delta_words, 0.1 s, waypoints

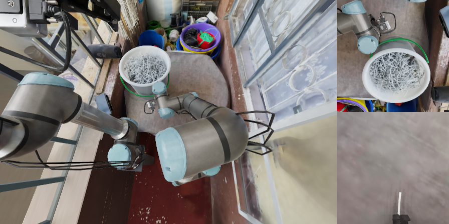R -67 887 373, 0 100 0, -33 0 94, 3. L -168 192 292, 1 88 47, -100 -2 6, 88. Camera 907, -3 93 38, 100 3 0

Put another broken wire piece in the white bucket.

R right 9 up 85 near 12 tipaway 0 close 3
